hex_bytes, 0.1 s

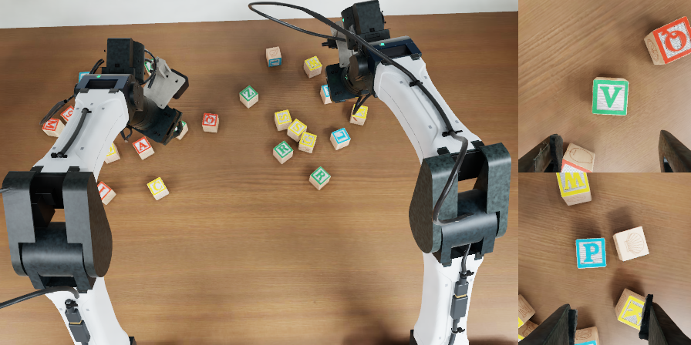R 163 804 491, -6 92 38, 98 -2 21, 39. L -194 833 424, 15 95 28, 86 2 -51, 56. Camera 912, -1 93 36, 100 1 0

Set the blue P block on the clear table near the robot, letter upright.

7D37FD89A8087D67F598080580080B8068187FD6B6
